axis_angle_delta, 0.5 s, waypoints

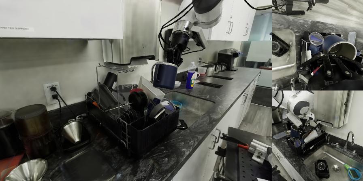R 460 -3 319, 3 46 -89, 14 88 46, 6. Camera 251 562 442, 55 -77 -34, -82 -58 -1

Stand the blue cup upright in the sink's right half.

position: 0.0 -4.0 1.9; rotation: -0.89 -0.25 -0.39 3.4; gripper: 0.0
